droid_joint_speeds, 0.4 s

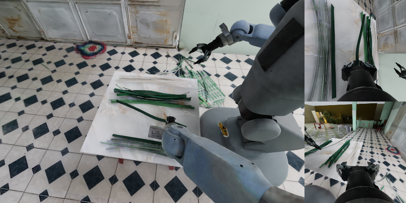R joints -112 76 72 135 19 -31 -38, 302 -335 142, 79 21 -57, 27 -96 1, 103. L joints -31 -35 95 -101 -140 29 -4, 417 87 58, 8 -65 -76, -8 -76 64, 15. Camera 448 457 722, 7 -59 -80, -99 -13 0

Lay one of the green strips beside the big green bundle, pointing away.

[0.00, 0.00, 0.00, 0.00, 0.00, 0.00, 0.00, 0.00, -0.12, -0.18, -0.01, -0.32, -0.30, -0.45, -0.75, 1.00]
